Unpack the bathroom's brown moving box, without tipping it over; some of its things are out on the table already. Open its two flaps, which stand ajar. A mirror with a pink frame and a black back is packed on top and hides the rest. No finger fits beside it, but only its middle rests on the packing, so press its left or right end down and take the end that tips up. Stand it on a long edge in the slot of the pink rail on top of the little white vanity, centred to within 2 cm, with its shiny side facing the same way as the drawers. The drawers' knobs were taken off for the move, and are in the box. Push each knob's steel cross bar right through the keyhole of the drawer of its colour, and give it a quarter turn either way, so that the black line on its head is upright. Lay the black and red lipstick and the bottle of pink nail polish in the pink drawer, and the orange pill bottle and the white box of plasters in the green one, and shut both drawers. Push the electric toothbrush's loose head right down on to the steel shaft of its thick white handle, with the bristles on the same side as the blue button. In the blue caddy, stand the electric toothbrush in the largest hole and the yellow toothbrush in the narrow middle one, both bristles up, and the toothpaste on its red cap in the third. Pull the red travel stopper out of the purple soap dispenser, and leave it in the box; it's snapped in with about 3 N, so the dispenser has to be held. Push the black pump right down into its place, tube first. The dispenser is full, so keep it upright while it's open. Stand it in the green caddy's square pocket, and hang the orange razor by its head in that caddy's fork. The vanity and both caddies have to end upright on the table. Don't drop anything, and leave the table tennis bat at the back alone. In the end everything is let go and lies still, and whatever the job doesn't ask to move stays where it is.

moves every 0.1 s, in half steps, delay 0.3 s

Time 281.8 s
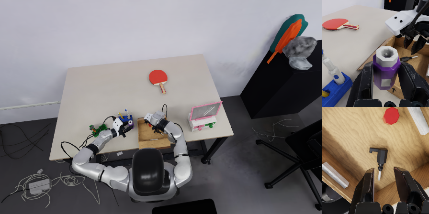C558 R498755368493600505550500587027e520701335 L459729366574528561564499423030e414696300

R500524502
R500522502
R498520500
R500520500500502500500
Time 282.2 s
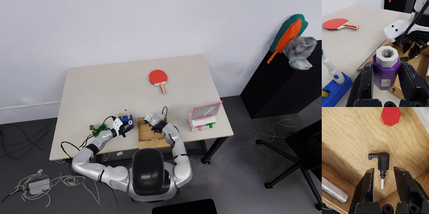C558 R497760368493600504555500584027e518704334 L459729366574528561564499423030e414696300

R502520500
R500518500
R500512500498500500495
R500508498498500500495
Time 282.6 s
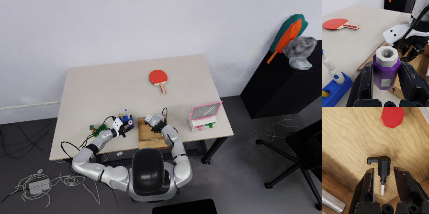C558 R497763368493600505555500583027e517705333 L459729366574528561564499423030e414696300

R503506497
R501504498
R501504498
R503504497
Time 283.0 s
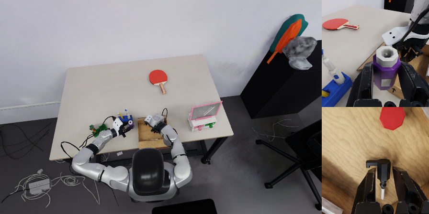C558 R497764369493600505555500583023e516706333 L459729366574528561564499423030e414696300

R503504497500500500477
R501502498500500500477
R500500498500502500484
R500500498498502500485
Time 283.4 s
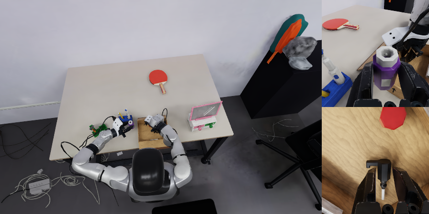C558 R497764369493600504555500584017e516706333 L459729366574528561564499423030e414696300

R498500499499500502485
hold
hold
hold
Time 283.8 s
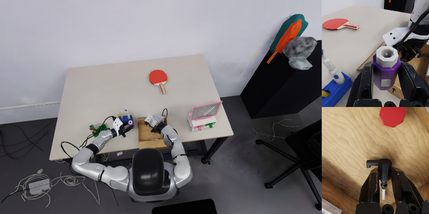C558 R497764369493600505556500583017e516706333 L459729366574528561564499423030e414696300

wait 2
R500454500
R500410500
R494400500502496510490
R488420495501490520490
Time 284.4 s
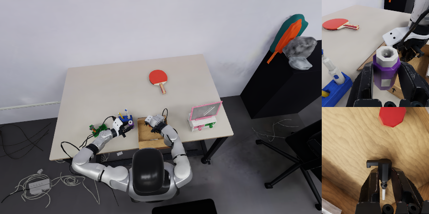C558 R497763369492600504555501583017e517705333 L459729366574528561564499423030e414696300

R481450497502486532490
R473464499504482538490
R467472500505480542490
R468472504505480544490
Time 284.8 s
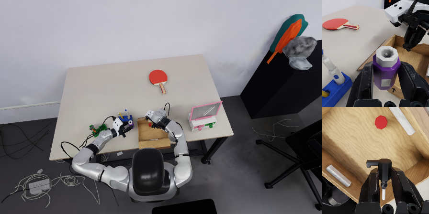C558 R497747370483598506553504585017e524698335 L459729366574528561564499423030e414696300

R466472505505480544490
R466470505507480544490
R466468505508480546490
R468466504508480546490
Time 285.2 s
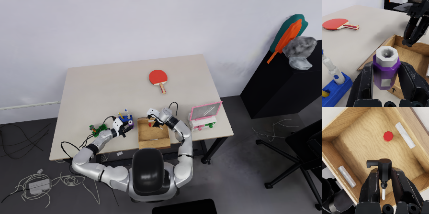C558 R494744370459591505542514590017e533700335 L459729366574528561564499423030e414696300

R466462503508480546490
R466460505510482545490
R468456504510486545490
R466452503510486547490
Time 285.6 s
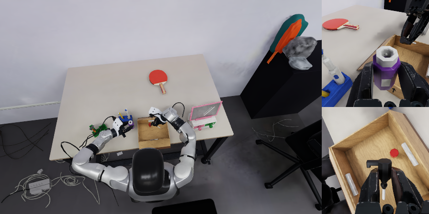C558 R489741371437578502527520594017e538703334 L459729366574528561564499423030e414696300

R463448499510488547490
R461444500512490546490
R453438495514490548490
R450434492514492548490
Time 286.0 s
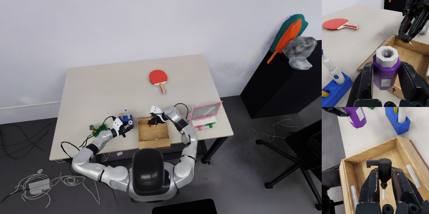C558 R484735371420560499514520597017e540707332 L459729366574528561564499423030e414696300

R446428489516494547490
R441422486516496547490
R438416483518498547490
R437412479518502547490
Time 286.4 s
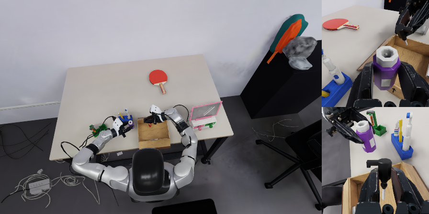C558 R476727370407538500506516599017e540711331 L459729366574528561564499423030e414696300

R436410477520504546490
R436408477518504547490
R452434483516502537490
R473462490511502526490
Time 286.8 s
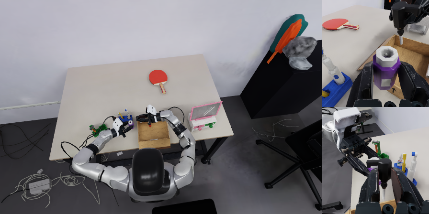C558 R466717368401517503504508600017e538715330 L459729366574528561564499423030e414696300

R484484496506502517490
R485490498506502515490
R485492498506502515490
R489492499505502511490
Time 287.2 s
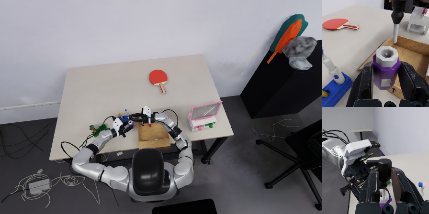C558 R458709365400497505505501600017e533719329 L459729366574528561564499423030e414696300

R496492499504500507490
R498492499
R498492499
R497492497
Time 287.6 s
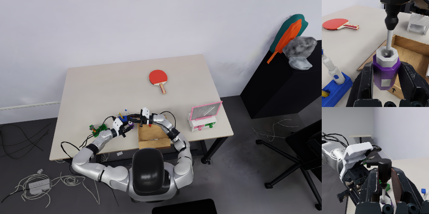C558 R456708365401491505506499600017e531721329 L459729366574528561564499423030e414696300

R500492498
R500492498
R500494498
R500496498
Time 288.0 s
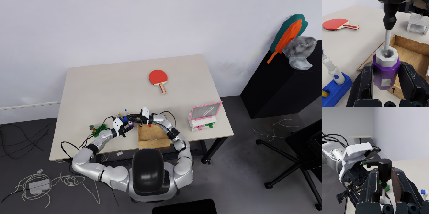C558 R456708365401491505505499600017e531721329 L459729366574528561564499423030e414696300

hold
hold
hold
hold
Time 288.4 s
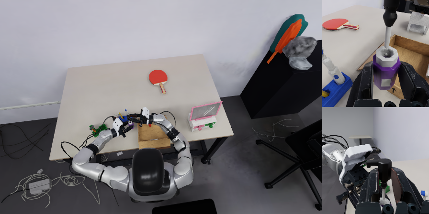C558 R456708365401490505505499600017e531721329 L459729366574528561564499423030e414696300

R498506500500502498490
R498512500497502497490
R498514500
R498516500
R498518500
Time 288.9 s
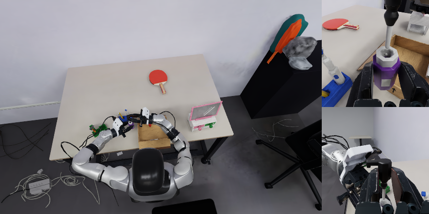C558 R456708365401490506506499600017e531721328 L459729366574528561564499423030e414696300

R500518500
R500520500
R500522500
R500522502
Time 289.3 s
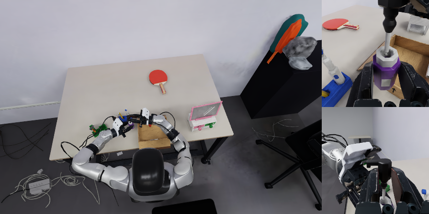C558 R456709365401490506506499600017e531722328 L459729366574528561564499423030e414696300

R499522502
R498522500
R500522500
R500522500
